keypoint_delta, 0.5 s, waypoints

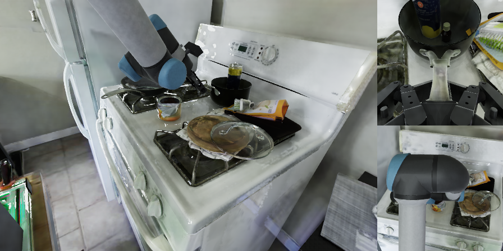R 60 273 686, 59 77 24, 37 0 -93, 1. Camera 350, 3 54 84, 100 -5 0

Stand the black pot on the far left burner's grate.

R489453498506496497503496505
